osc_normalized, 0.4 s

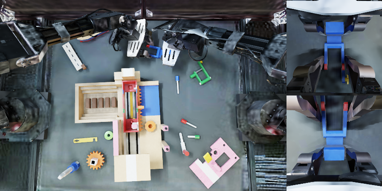R 260 -98 16, 0 0 -100, 98 -22 0, 39. L 276 -28 14, -12 -48 -87, -98 22 1, 45. Camera 0 1 699, 12 0 -99, 1 -100 0

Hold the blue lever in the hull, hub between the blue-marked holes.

[0.002, -0.006, -0.002, 0.003, -0.007, -0.002, 1.00, -0.012, 0.001, -0.003, 0.001, -0.005, -0.006, 1.00]
